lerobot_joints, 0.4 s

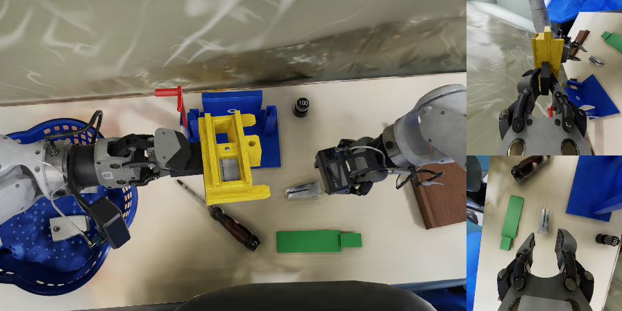R joints 27 -45 -48 -92 -39 -50 -8, 386 -142 75, -16 61 -77, 97 26 1, 41. L joints -38 -25 54 -112 75 17 49, 364 95 292, 11 -99 -2, -34 -2 -94, 15. Camera 189 27 908, 28 0 -96, 0 -100 0
{"right_j1.pos": 27.3, "right_j2.pos": -45.0, "right_j3.pos": -47.9, "right_j4.pos": -91.6, "right_j5.pos": -38.8, "right_j6.pos": -50.3, "right_j7.pos": -7.5, "right_grip.pos": 34, "left_j1.pos": -37.6, "left_j2.pos": -24.6, "left_j3.pos": 54.1, "left_j4.pos": -112.0, "left_j5.pos": 74.6, "left_j6.pos": 16.8, "left_j7.pos": 48.7, "left_grip.pos": 13}

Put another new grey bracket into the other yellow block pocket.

{"right_j1.pos": 21.8, "right_j2.pos": -43.4, "right_j3.pos": -45.3, "right_j4.pos": -87.2, "right_j5.pos": -44.5, "right_j6.pos": -51.1, "right_j7.pos": -16.5, "right_grip.pos": 35, "left_j1.pos": -37.6, "left_j2.pos": -24.6, "left_j3.pos": 54.1, "left_j4.pos": -112.0, "left_j5.pos": 74.6, "left_j6.pos": 16.8, "left_j7.pos": 48.7, "left_grip.pos": 0}
